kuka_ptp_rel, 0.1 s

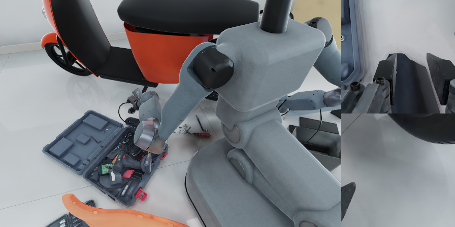R joints -105 55 30 92 24 6 -12, 290 -335 98, 76 22 -60, 28 -96 0, 101. L joints 54 -58 -1 -80 -65 19 -43, 552 356 115, 62 27 -74, 39 -92 0, 31. Camera -390 541 1033, 62 -32 -71, -46 -89 0

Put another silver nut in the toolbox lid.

L: PTP_REL {A1 -0.15, A2 -1.78, A3 0.61, A4 0.07, A5 0.57, A6 -0.61, A7 -1.60}
L: GRIP(31.2)
